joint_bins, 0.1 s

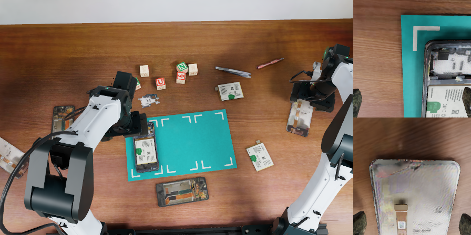R joints -22 129 97 -55 0 0, 405 -406 22, 2 -1 -100, -36 -93 0, 84. L joints -14 105 67 -53 -1 -21, 308 178 51, -2 0 -100, 13 -99 -1, 91. Camera 37 46 907, 35 -3 -94, -3 -100 1

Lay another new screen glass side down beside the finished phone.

128 128 128 128 128 128 234 133 129 129 127 129 133 253
